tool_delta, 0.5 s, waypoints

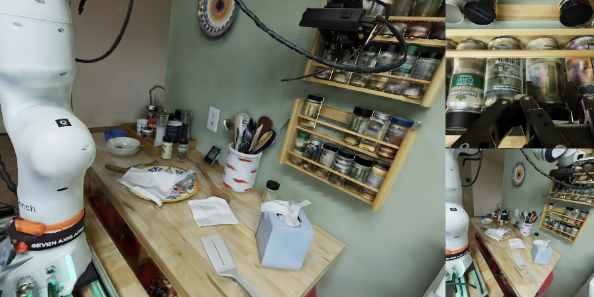R 339 -53 724, 51 71 49, -69 0 73, 40. Camera 514, 6 37 93, 98 -17 0

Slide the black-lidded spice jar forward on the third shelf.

R508501494500499500460
